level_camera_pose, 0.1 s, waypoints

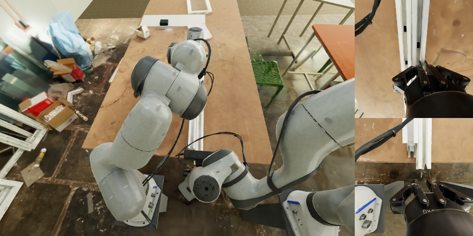R 65 757 154, 3 95 32, 100 0 -10, 34. L 70 720 724, 0 100 -1, -100 0 9, 13. Camera 838, -4 85 52, 100 4 0
R516689288503595532600500490034 L518680431500600499400500509013

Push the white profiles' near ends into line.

R515695289503595533599501490033 L517680431499600500400499509000
